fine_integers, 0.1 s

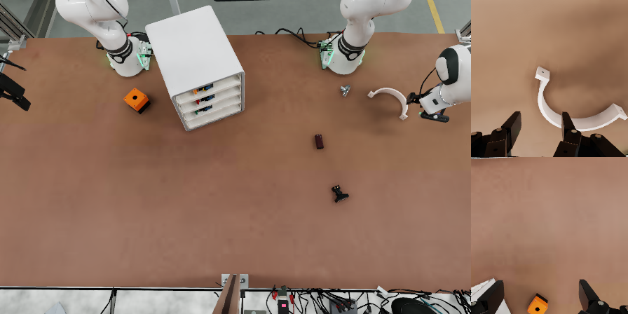R 548 -520 529, 9 1 -100, -2 -100 -1, 89. L 290 759 102, -36 8 -93, -24 -97 1, 52. Camera 859 32 1049, -33 -2 -94, 0 100 -2
54824,-52026,52901,-31322,313,-1391,8912,28994,75946,10228,-30242,3776,5772,5151

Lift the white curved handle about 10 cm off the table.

54823,-52027,52902,-31322,314,-1391,8911,28433,76902,8647,-30028,4236,5840,5218
